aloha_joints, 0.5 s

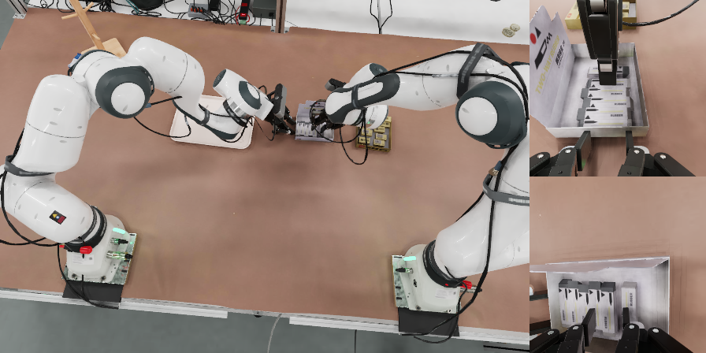R joints 14 28 20 -128 26 164 9, 476 -169 30, 3 31 -95, -2 -95 -31, 34. L joints -26 52 -26 -96 -69 165 119, 476 -72 21, -2 -71 -71, -100 2 0, 40. Camera -210 -8 1085, 41 2 -91, 9 -100 2
[-0.456, 0.902, -0.462, -1.682, -1.207, 2.878, 2.069, 0.46, 0.249, 0.481, 0.344, -2.226, 0.462, 2.868, 0.163, 0.39]

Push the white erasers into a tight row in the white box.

[-0.458, 0.902, -0.462, -1.681, -1.207, 2.875, 2.069, 0.45, 0.211, 0.452, 0.352, -2.251, 0.473, 2.848, 0.127, 0.39]
